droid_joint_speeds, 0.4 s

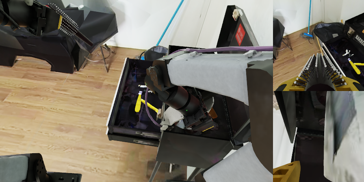R joints 31 88 52 -74 40 -63, 203 -233 108, 10 -68 -72, 98 18 -4, 43. L joints 8 70 74 -41 30 27, 349 197 329, 76 -40 -51, -51 -85 -9, 13. Camera -81 -46 571, 62 4 -78, 6 -100 0

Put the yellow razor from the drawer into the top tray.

[0.43, -0.10, 0.33, -0.36, -0.25, 0.43, 0.53, 0.00, 0.00, 0.00, 0.00, 0.00, 0.00, 1.00]
